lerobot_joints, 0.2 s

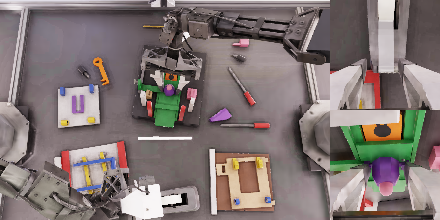R joints -28 35 -10 27 75 65, 130 -13 56, -46 9 -88, -20 -98 0, 37. L joints -29 9 23 21 41 -51, -163 66 83, 6 -38 -92, -99 -14 -1, 34. Camera -161 14 798, 30 -2 -96, -1 -100 1
{"right_j1.pos": -27.8, "right_j2.pos": 35.2, "right_j3.pos": -9.9, "right_j4.pos": 27.0, "right_j5.pos": 75.1, "right_j6.pos": 64.7, "right_grip.pos": 61, "left_j1.pos": -29.2, "left_j2.pos": 9.2, "left_j3.pos": 23.3, "left_j4.pos": 21.4, "left_j5.pos": 41.4, "left_j6.pos": -51.2, "left_grip.pos": 56}

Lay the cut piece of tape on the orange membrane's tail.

{"right_j1.pos": -27.8, "right_j2.pos": 35.2, "right_j3.pos": -9.9, "right_j4.pos": 27.0, "right_j5.pos": 75.2, "right_j6.pos": 64.7, "right_grip.pos": 60, "left_j1.pos": -28.7, "left_j2.pos": 10.8, "left_j3.pos": 23.2, "left_j4.pos": 22.0, "left_j5.pos": 39.9, "left_j6.pos": -51.6, "left_grip.pos": 57}
